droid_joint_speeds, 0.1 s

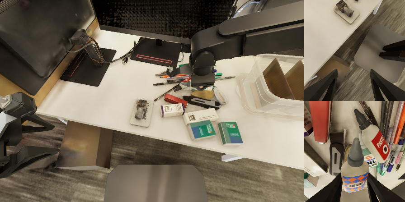R joints -88 29 115 -100 -72 9 78, 517 -149 74, 8 -28 -96, 99 -6 10, 40. L joints -38 -68 27 145 72 -19 -68, 292 243 171, 24 -43 -87, -87 -50 0, 56. Torso joints 100. Base. Camera 219 26 461, 50 0 -87, 0 -100 0

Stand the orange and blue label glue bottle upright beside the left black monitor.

[0.03, 0.00, 0.01, -0.01, 0.03, -0.02, -0.01, 1.00, 0.00, 0.00, 0.00, 0.00, 0.00, 0.00, 0.00, 0.43, 0.000, 0.000, 0.000, 0.00]
